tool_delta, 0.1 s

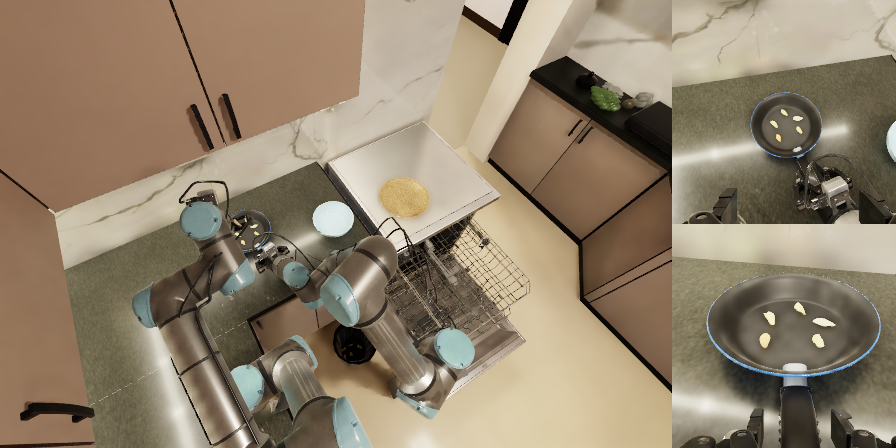R -277 1217 606, -50 66 57, 75 0 66, 53. L -304 827 491, -13 88 45, 95 -2 31, 88. Camera 1960, 0 85 53, 100 0 0

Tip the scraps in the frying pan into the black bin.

R494501523500500500499
